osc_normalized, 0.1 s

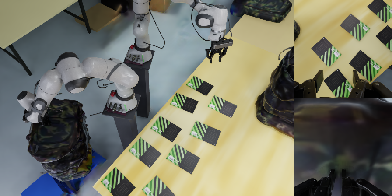R -523 -522 127, 6 2 -100, -37 93 -1, 16. L 565 18 447, 13 -28 -95, -90 -43 0, 59. Camera 411 -1104 1517, -17 56 -81, 97 24 -4

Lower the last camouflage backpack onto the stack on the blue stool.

[-0.035, -0.011, -0.065, 0.025, -0.066, 0.001, 1.00, 0.000, 0.000, 0.000, 0.000, 0.000, 0.000, -0.35]
